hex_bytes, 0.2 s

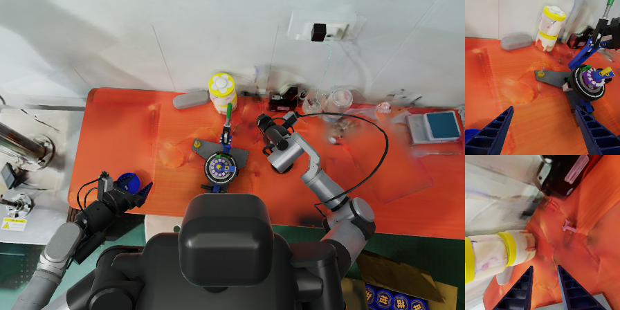R 108 1103 489, -18 69 70, 51 67 -54, 32. L -306 1032 248, 53 39 75, 84 -32 -43, 79. Camera 1244, 0 95 31, 100 0 0

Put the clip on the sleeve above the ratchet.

8B18D593A8939404AEB0F8008008008008008003BA
